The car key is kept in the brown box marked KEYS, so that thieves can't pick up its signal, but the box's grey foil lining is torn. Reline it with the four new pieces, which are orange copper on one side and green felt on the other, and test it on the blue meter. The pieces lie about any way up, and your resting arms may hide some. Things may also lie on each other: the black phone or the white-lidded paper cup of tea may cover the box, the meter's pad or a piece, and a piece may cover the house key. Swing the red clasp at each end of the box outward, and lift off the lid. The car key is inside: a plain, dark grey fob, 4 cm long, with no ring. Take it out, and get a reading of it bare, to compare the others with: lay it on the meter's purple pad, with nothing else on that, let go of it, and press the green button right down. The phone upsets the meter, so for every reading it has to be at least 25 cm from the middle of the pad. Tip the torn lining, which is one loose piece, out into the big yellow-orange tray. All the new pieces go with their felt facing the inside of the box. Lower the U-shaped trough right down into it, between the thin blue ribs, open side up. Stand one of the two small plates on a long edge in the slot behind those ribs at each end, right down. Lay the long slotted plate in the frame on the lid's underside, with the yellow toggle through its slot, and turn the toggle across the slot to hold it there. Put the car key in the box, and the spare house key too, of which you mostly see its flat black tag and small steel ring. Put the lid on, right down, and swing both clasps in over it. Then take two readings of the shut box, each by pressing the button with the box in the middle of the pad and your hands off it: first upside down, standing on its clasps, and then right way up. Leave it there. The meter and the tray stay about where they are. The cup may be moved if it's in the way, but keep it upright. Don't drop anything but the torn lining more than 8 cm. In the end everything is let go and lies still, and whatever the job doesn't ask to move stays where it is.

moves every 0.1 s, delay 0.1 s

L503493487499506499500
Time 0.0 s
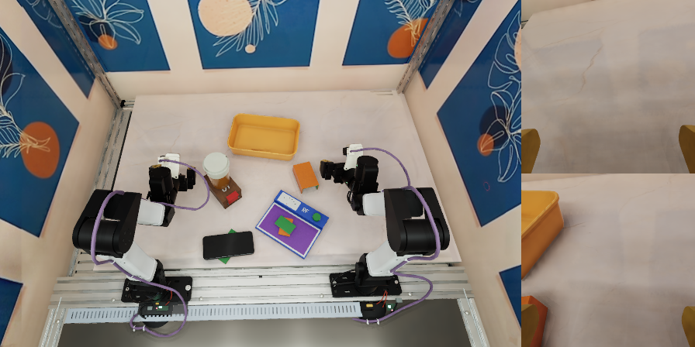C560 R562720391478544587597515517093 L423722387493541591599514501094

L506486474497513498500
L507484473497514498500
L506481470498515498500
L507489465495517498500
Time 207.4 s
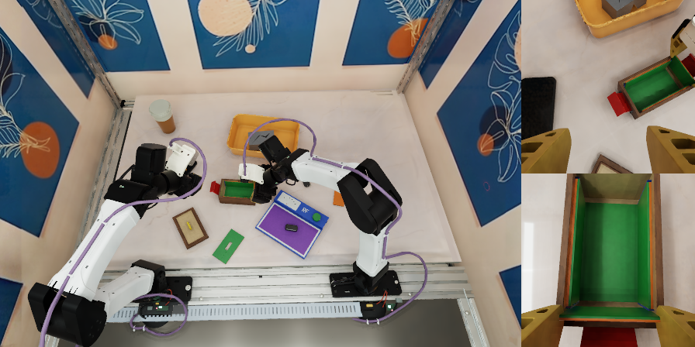C560 R491725365444583506507497600060 L449690359536571560586500448051

R497496501497500501514
R497496501497500501514
R498496501498500502510
R498495502
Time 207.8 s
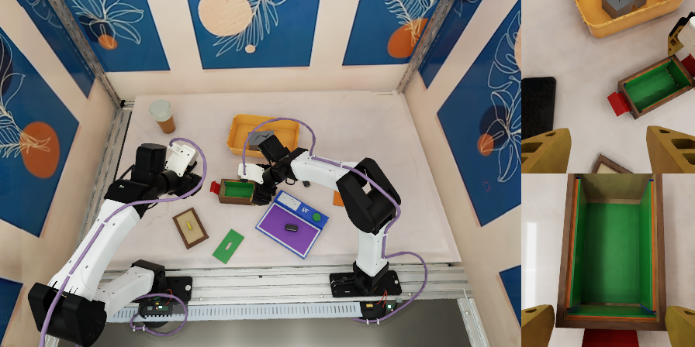C560 R491725365445583504507499600072 L449690359536571560586500448051

R498495503
R499495503
R499496503
R499497503
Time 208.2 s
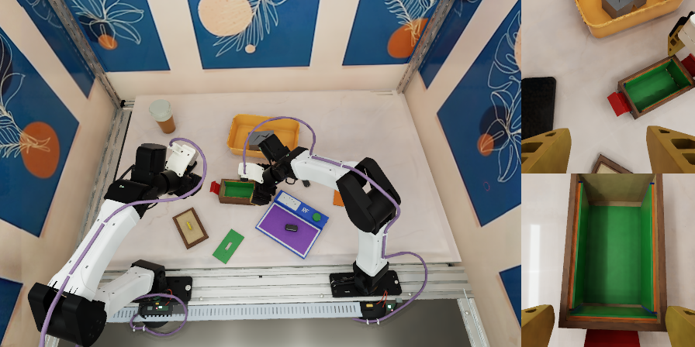C560 R490725365444583503507501600072 L449690359536571560586500448051

R501489502
R503480502
R504474501
R505469499
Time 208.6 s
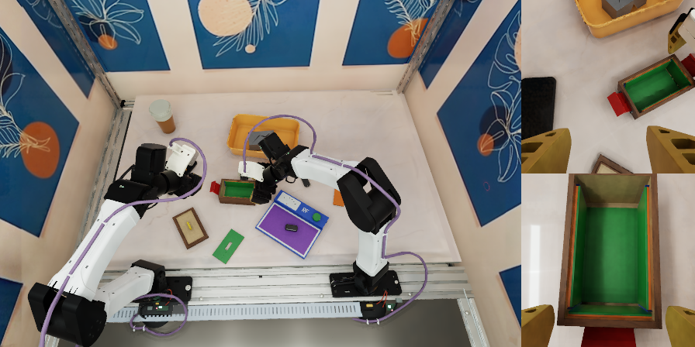C560 R491723366444583503508501600072 L449690359536571560586500448051

R504473497
R504477497
R503480498503499502500
R502482499503499502500
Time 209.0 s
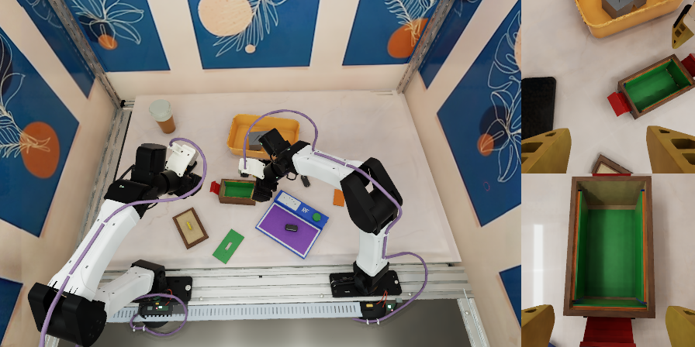C560 R491721366445584502508503600072 L449690359536571560586500448051

R501482500504499502500
R500482500504498502500
R499484500504499502500
R499489501503499502500
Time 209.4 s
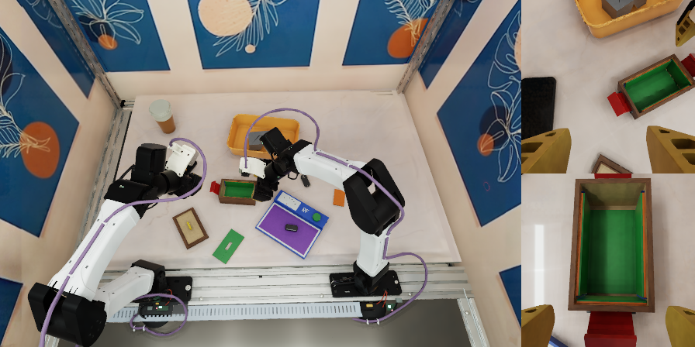C560 R492717365444583503508502600072 L449690359536571560586500448051

R500496500
hold
R500503499
R500503499
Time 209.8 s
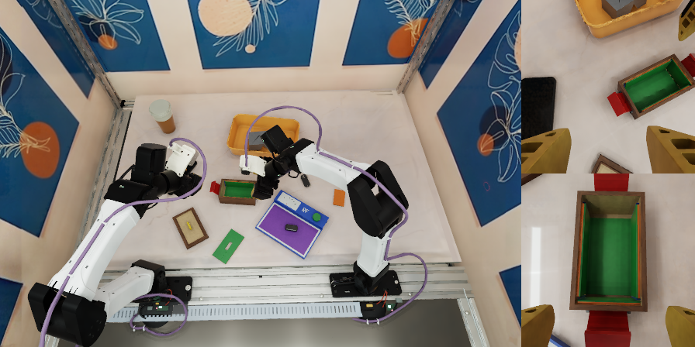C560 R492716366443582504507500600072 L449690359536571560586500448051

R500503499
R500503499
R500503499
R500502500
R500502500
R500502499
R500502500
R514499497500499499500
R529495495
R529494494
R535493493500500498500
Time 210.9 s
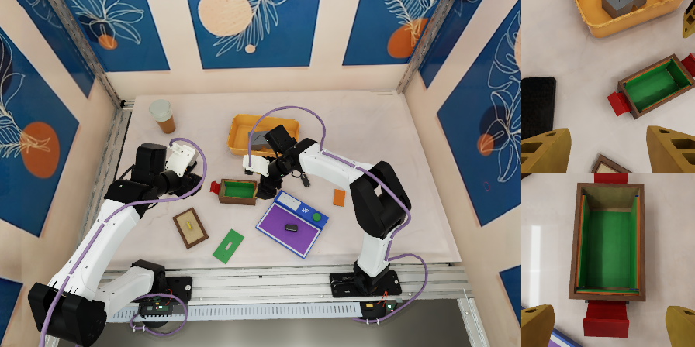C560 R498715366443582505508499600072 L449690359536571560586500448051

R537495491
R532501490498499497500
R537502491498500497500
R538502490498500497500
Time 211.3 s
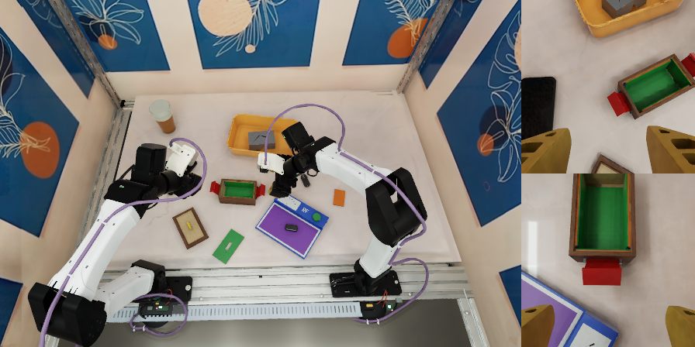C560 R507712366444582507509497600072 L449690359536571560586500448051

R533503489498500498500
R535502490498500498500
R537504489498499498500
R531505490497499498500
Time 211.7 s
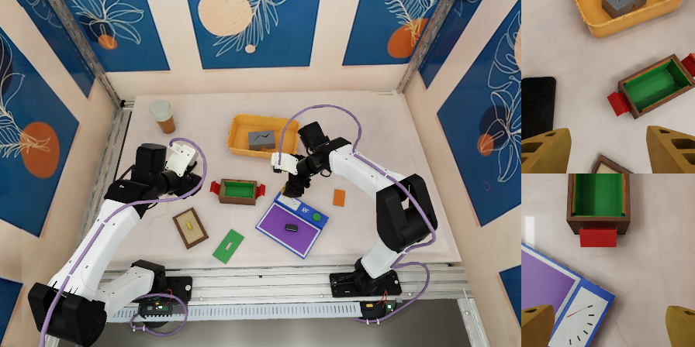C560 R518712366445583509511496599072 L449690359536571560586500448051

R534507489497499497506
R536508488497499497506
R531508487496499498500
R534508487496499498500
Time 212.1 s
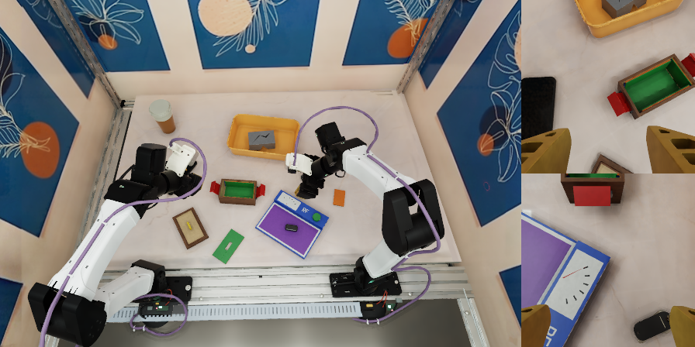C560 R530714366447584510513496599077 L449690359536571560586500448051

R535508487497498498500
R529508486496499498500
R532509486497499498500
R534510486497499499500
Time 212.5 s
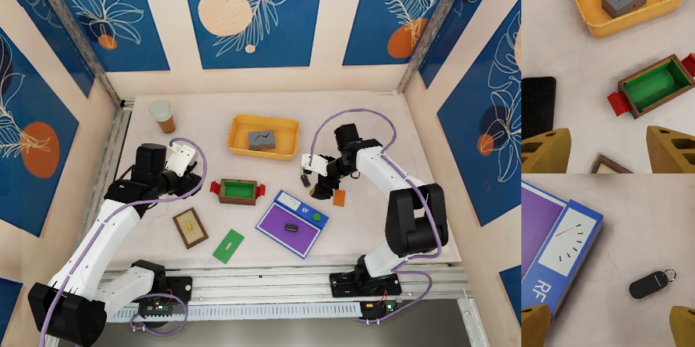C560 R539715366448585511514496599077 L449690359536571560586500448051

R528509486496499499500
R531511487496499499500
R531513486496498499500
R525513485495498499500
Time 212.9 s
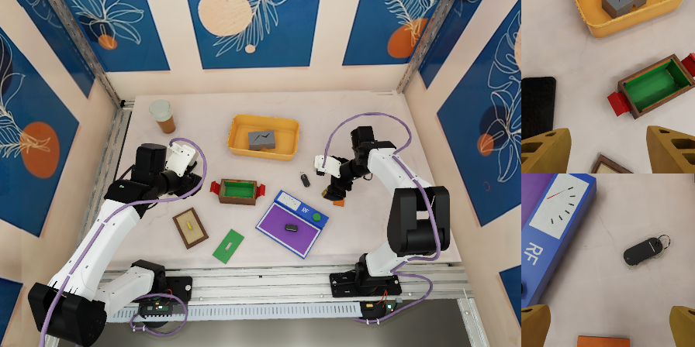C560 R549717366450585513516494599077 L449690359536571560586500448051

R529516485494501499500
R529519485492503500500
R525519485491503500500
R521524485492502500500
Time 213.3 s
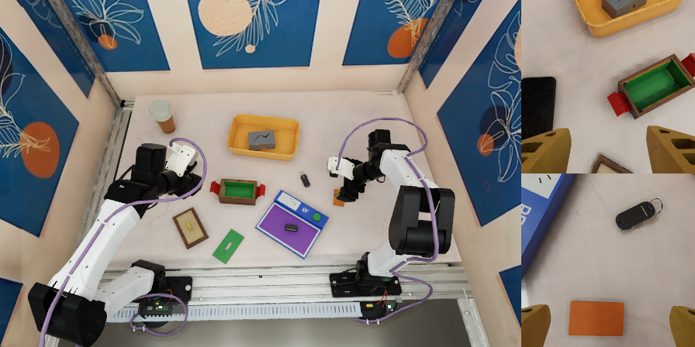C560 R562719367452586518521492597077 L449690359536571560586500448051

R515528485492500500500
R514530485493500500500
R512526490495500500500
R506523494
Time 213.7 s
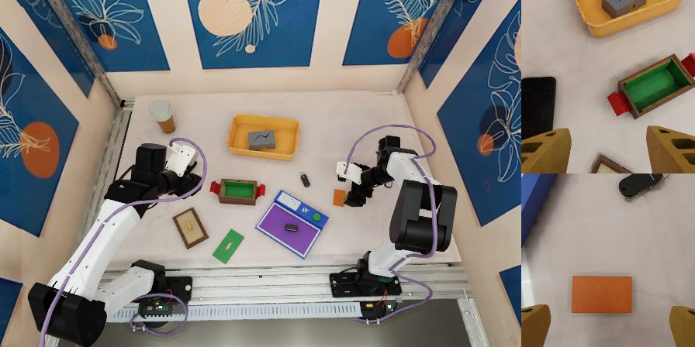C560 R566723364452586515522495597077 L449690359536571560586500448051

R501522496498499500500
R499522496
R498521495498500500500
R497520496
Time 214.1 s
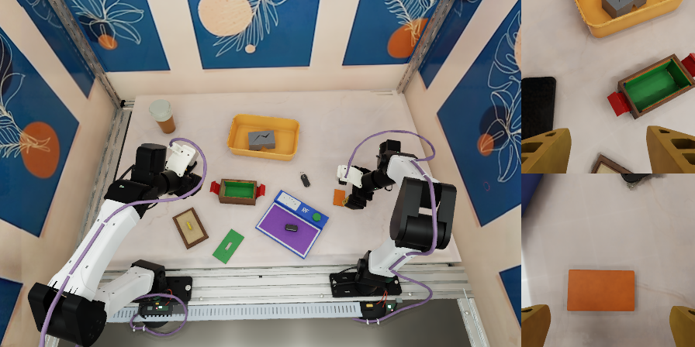C560 R567727364452586516521493597077 L449690359536571560586500448051

R497520496
R497519496498500500500
R497517495497500500500
R498514494496500500500
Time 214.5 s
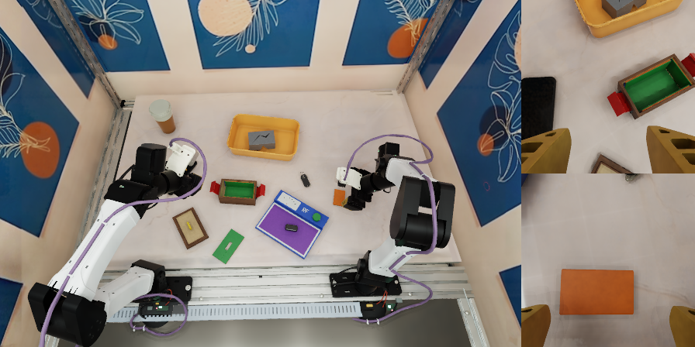C560 R567730364453586519521491597077 L449690359536571560586500448051

R498512495496501501500
R498511494495501501500
R497512493495500501500
R497512492494500501500
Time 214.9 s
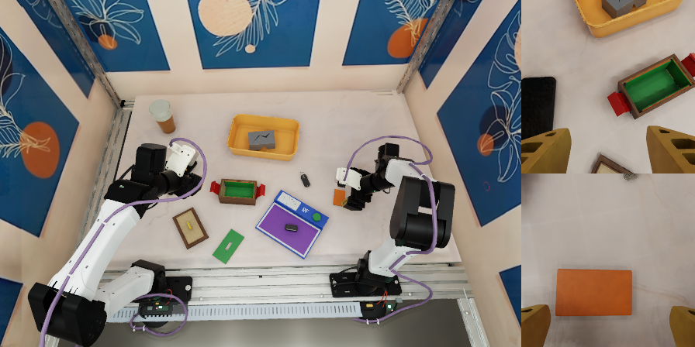C560 R567730365453586519521490597077 L449690359536571560586500448051

R498510493495501501500
R498506495497501500500
R499502498
hold
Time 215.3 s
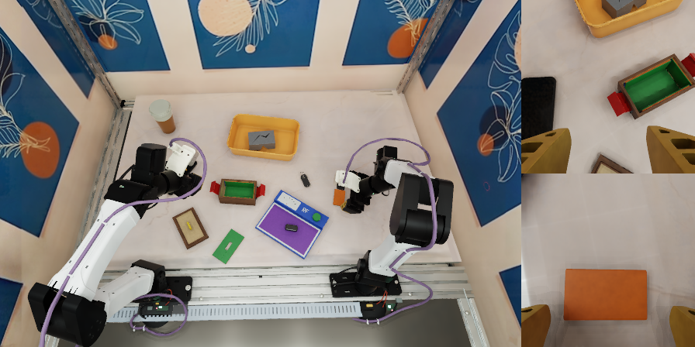C560 R567733363452586516522494597077 L449690359536571560586500448051

hold
hold
hold
hold
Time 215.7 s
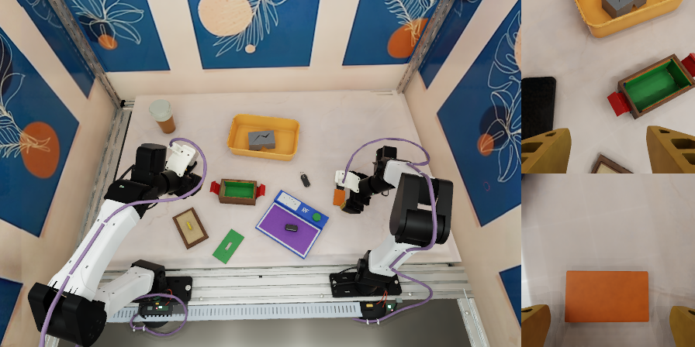C560 R566733363452586516522495597077 L449690359536571560586500448051

R500502500498499500500
R499504500497499500500
R499505500495499500500
R499503502495499500500
R501502503497500500500
R502501503
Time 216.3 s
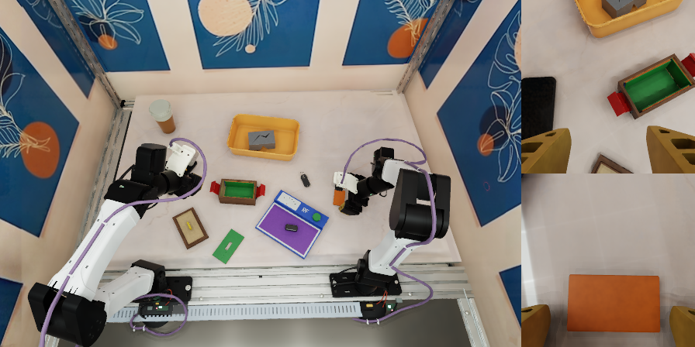C560 R565736363451587512522499598077 L449690359536571560586500448051

R502501502
R502502502
R502501502
R502500503
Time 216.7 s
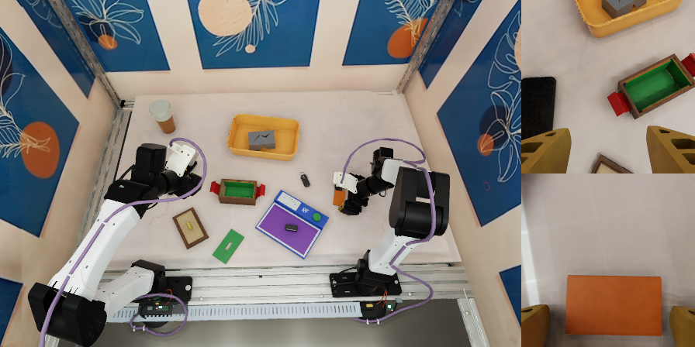C560 R565737362451587511522500598077 L449690359536571560586500448051

R502499503500500499492
R502499503500500499492
R502499503500500499484
R502499503500500499484
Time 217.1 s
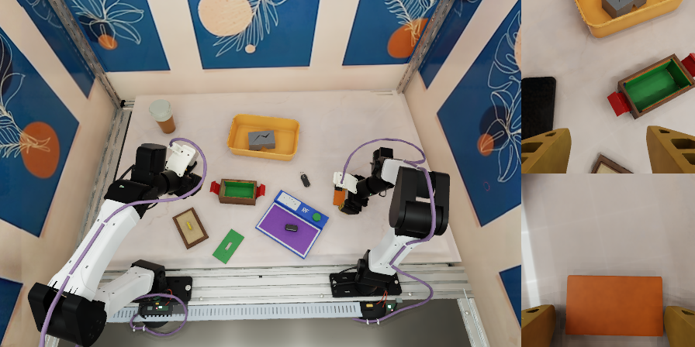C560 R565737362451587511522500598067 L449690359536571560586500448051

R502499503500500499484
R502499503500500500485
R502499502500500500492
R501499500500500500492
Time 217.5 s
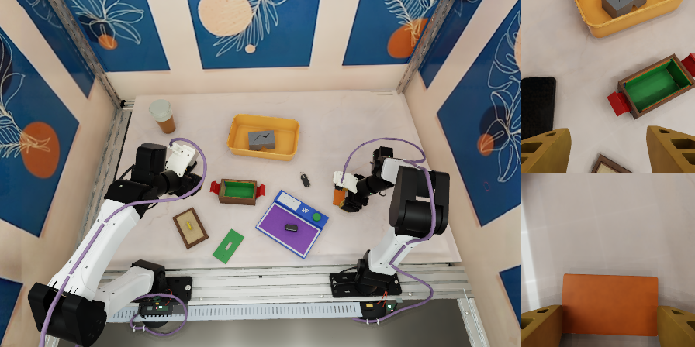C560 R566737363451587511522500598059 L449690359536571560586500448051

R501500499500500500492
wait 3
R501482499501501498490
R501464499502502497490
R500458497501511484490
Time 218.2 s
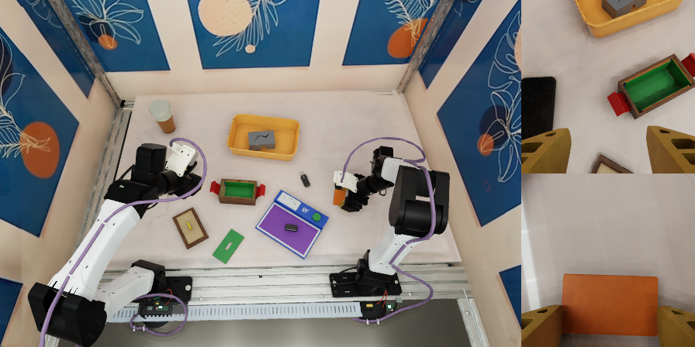C560 R566735363453587511522500598059 L449690359536571560586500448051

R499456495499521472490
R487461494502522468490
R484466498505523469490
R481468501512522472490
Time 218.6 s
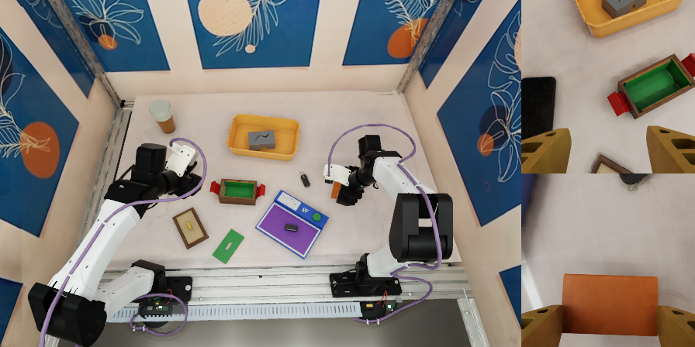C560 R559722363479596518529488595059 L449690359536571560586500448051

R479466504518521475490
R475464507525520481490
R472462512530520486490
R470461514534520493490
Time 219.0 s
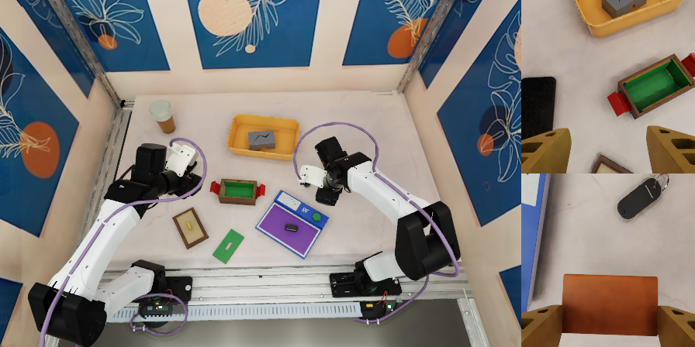C560 R546716361503594533532467589059 L449690359536571560586500448051

R466459515537519498490
R463457517540517505490
R461456517541516511490
R461458516540515516490
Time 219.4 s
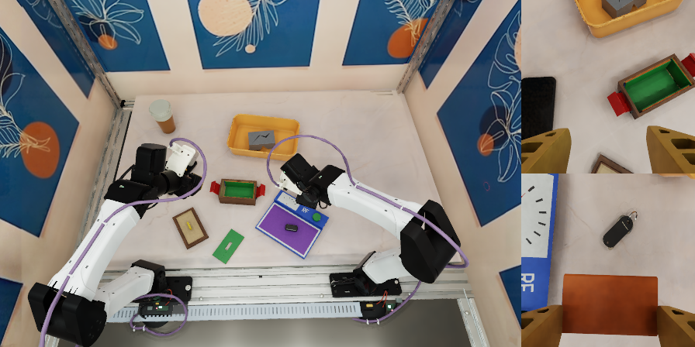C560 R533709360511581557535443574059 L449690359536571560586500448051

R462461513539515520490
R464467511536514522490 L513501495484491489500
R466472508534514524490 L526503490469482479500
R467475507532513525490 L544499491458481472515
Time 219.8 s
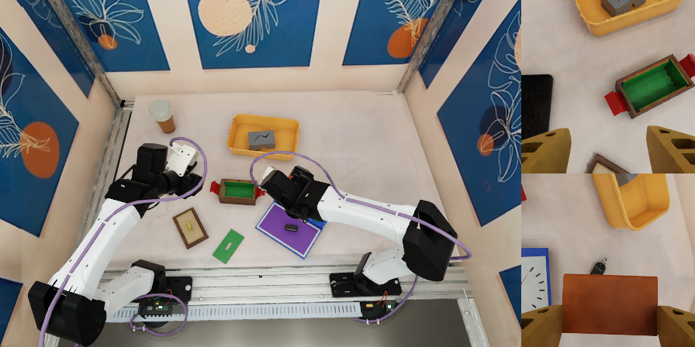C560 R521702360505564577547431555059 L451691359537573557587494451051

R468477506531513526490 L554492492454481469515
R470479504529511526490 L560488495455483468521
R472479502528511526490 L562487496455485469514
R478493498521507519490 L560487495454486470513
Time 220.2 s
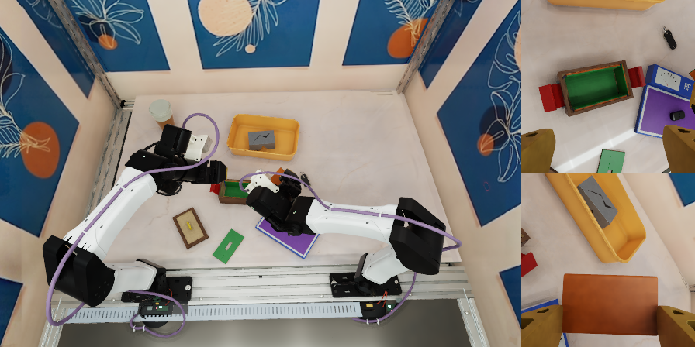C560 R510700360500545589561429536059 L467690360551580533586455476076

R483505494514504511490 L559487496453487471506
R492505496509503508490 L555491499459490475500
R497498499507504507490 L552494503465492479500
R501492501507504508490 L544504501473497487500
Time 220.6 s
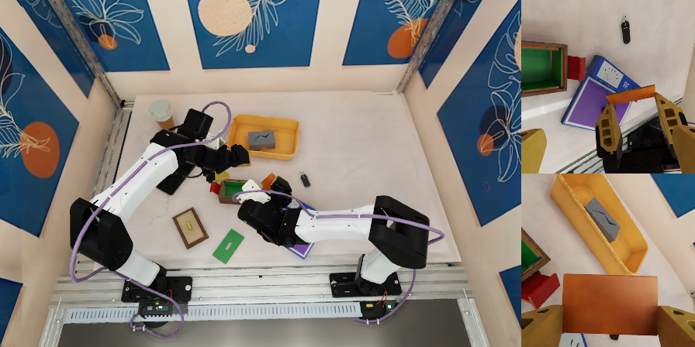C560 R504703358497537593564430530059 L486690362568573507572432514085

R502491501506504507490 L538511502481501493500
R502492501506504507490 L526506501489502495500
R502493501505504506490 L516499501494502496500
R502494501505503505490 L509492502498501495500
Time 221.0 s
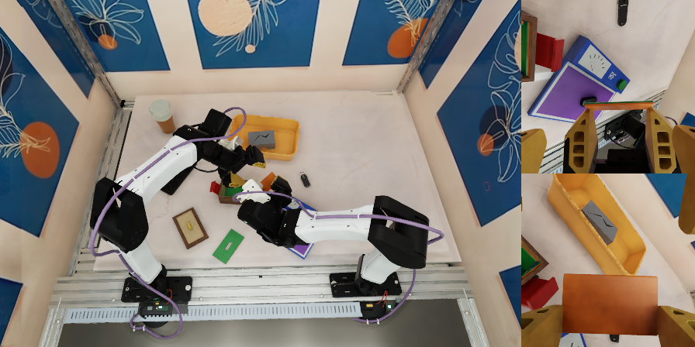C560 R505702358498535594566430528059 L493696362570571496570433524085

R501495500503502504490 L507490503499501495500
R500497500502501503490 L506491503499501496500
R499497500 L506492503499501496500
L505494503499500497500
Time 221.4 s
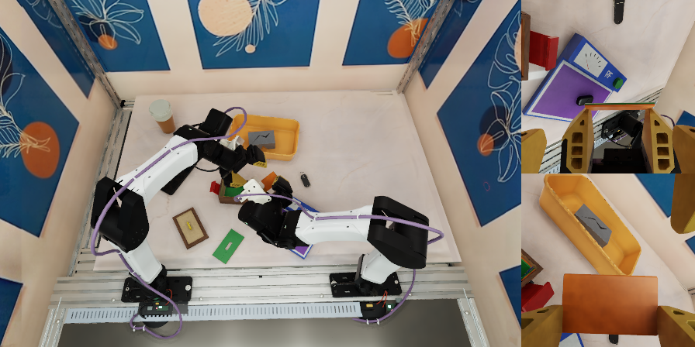C560 R505701358499532595569432524059 L494694362571570496569431524085

L503499501
hold
hold
hold
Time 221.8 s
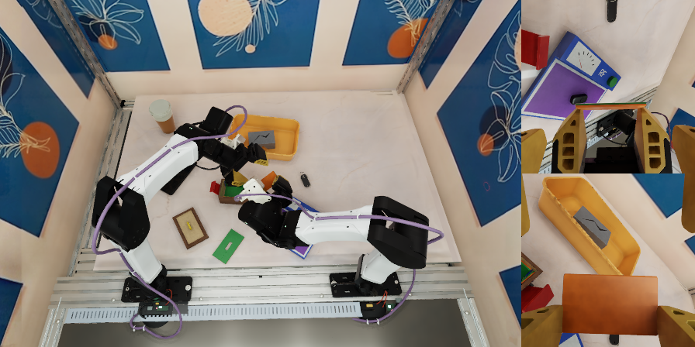C560 R505701358499531595570433523059 L495693362573568495567430525085

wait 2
L505503500500502501500
L511507500499504502500
L510507499499504502500
L509510496499504502500
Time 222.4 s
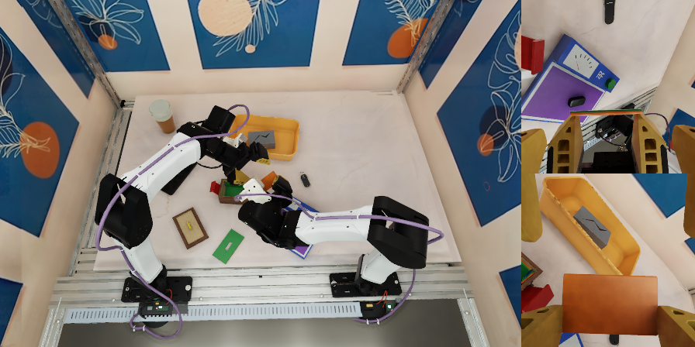C560 R505701358499531595570433523059 L498694364573568494567430524085

L507510494498504502500
L507509495499504502500
L506508495499504502500
L505507495499503502500
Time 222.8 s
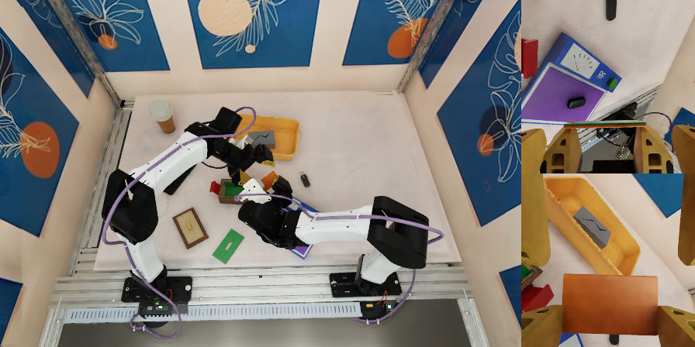C560 R505701358499531595570433523059 L500697363572569491569432524085

L505506496499503502500
L505507496499503502500
L506509495499504502500
L503508494499503502500
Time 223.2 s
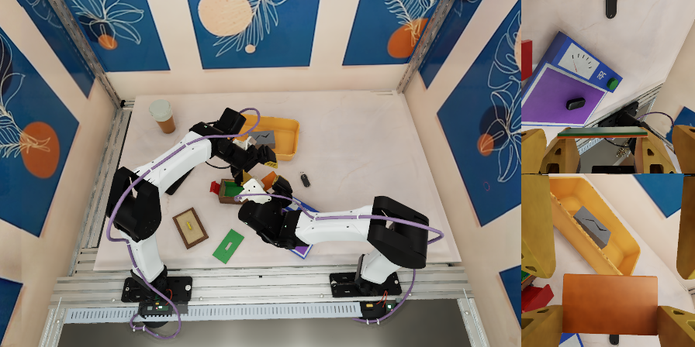C560 R505701358499531595570433523059 L502698363571569489570432523085

L502505495499503502500
L500503496
L500502496
L499503495
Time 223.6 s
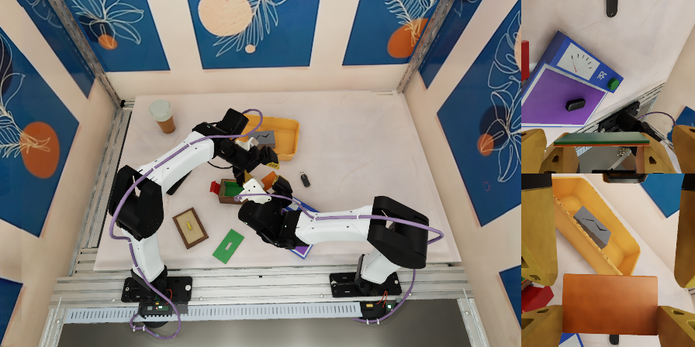C560 R505701358499531595570433523059 L503699363571569488570432523085

L498504495500502502492
L498503495500502502492
L498503495499501502484
L497503496499501502484
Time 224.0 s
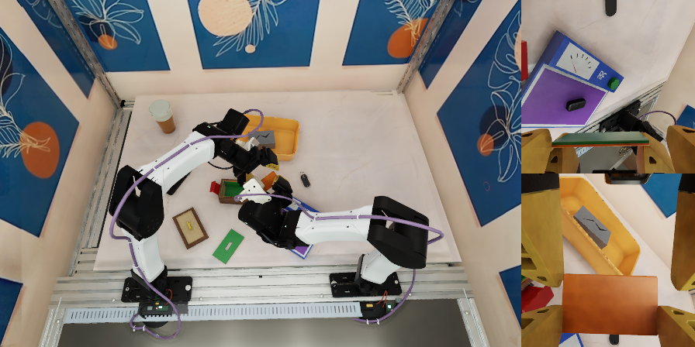C560 R505701358499531595570432523059 L504699363571570488570432522074

L497503497499500502484
L499501499499500501484
L499501499500500500485
L499500499500500500486
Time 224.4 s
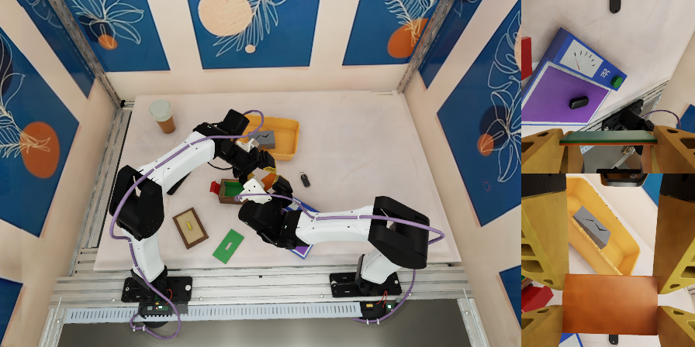C560 R505701358499531595570433523059 L503700362570570487571433522060

L500501500500500500492
L500501499500500500492
L499501499500500500492
L499501500
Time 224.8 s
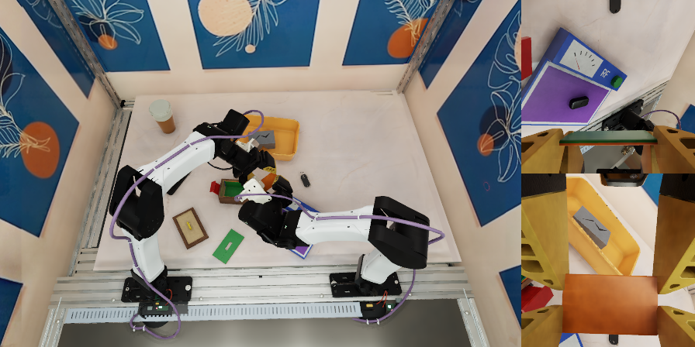C560 R505701358499531595570433523059 L503700362570570487571433522060

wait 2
R500501500500500500516
R500501500500500500516
R500500500500500500511
hold
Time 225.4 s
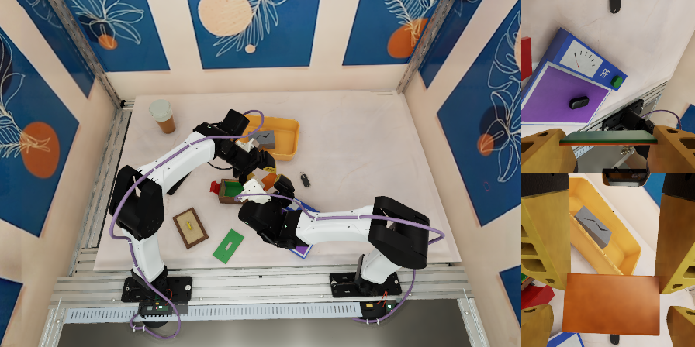C560 R505701358498532595570433524074 L503700362570570487571433521060

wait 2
R512499483498503498500
R524498466496506496500
R517490461488499505500
R507478467483494516500
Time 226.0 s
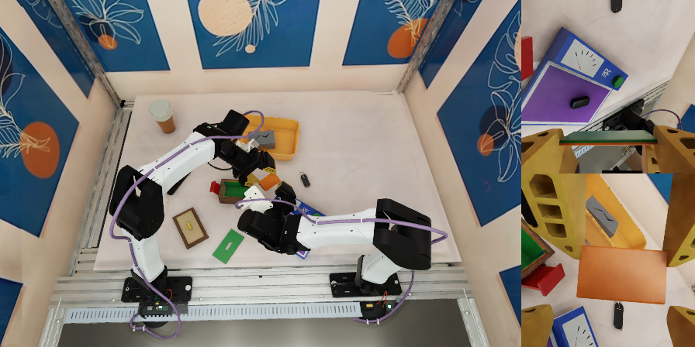C560 R507703349497538593567432530074 L503700362570571486572434522060

R512485481470485521500 L489498499513513500490
R517500488459477520500 L477496499525527500490
R532520495453476515500 L470499501536536501490
R540538494451476508500 L465501507542539502490
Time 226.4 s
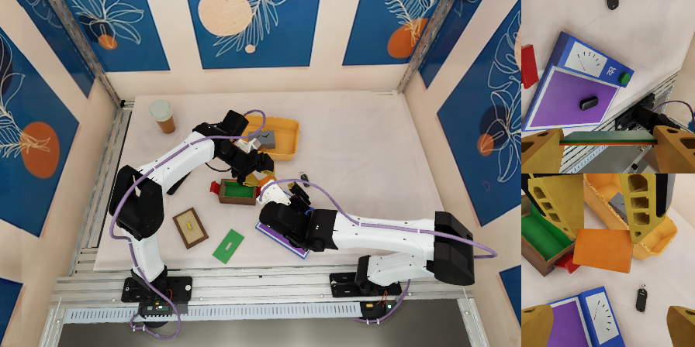C560 R513696347477557579576460551074 L501701361568572485573431503060

R546531503458483508500 L466501509543539502490
R551515512465491511500 L466500507542538502490
R550499524478502512500 L467498507541537502490
R543486534490510510500 L467497507542536502490
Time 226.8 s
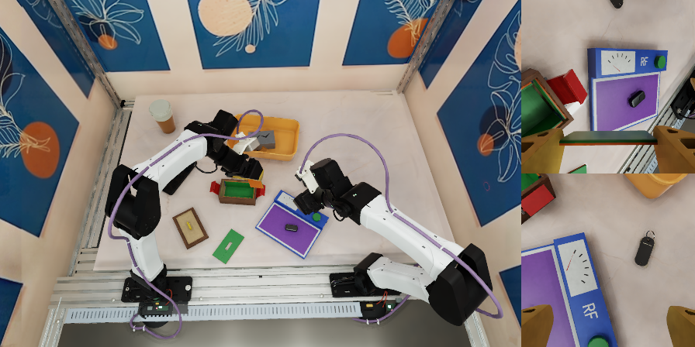C560 R537705355472581551580490559074 L492704364563577488564440452060

R519487525496504507500 L469496508542536502490
R503492513498499504500 L470496509542536502490
R495493504499496504500 L472496513543537501490
R494492504500496503500 L473496515544537500490
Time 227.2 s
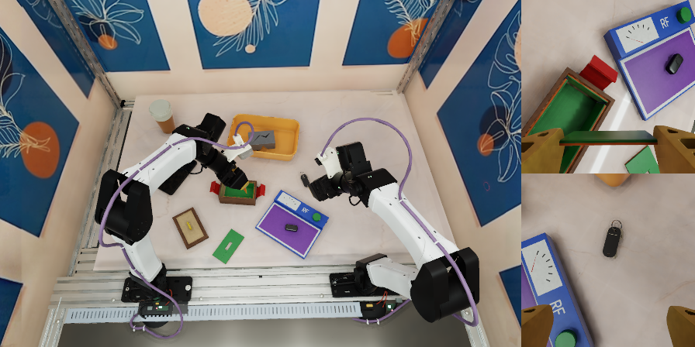C560 R545704361472583548585499552074 L481707364558581494538467414060

R495491505501497503500 L473496516544537500490
R496491506501498502500 L474496516545537501490
R497492506 L474497517541530500490
R499496504 L474499517536524500490
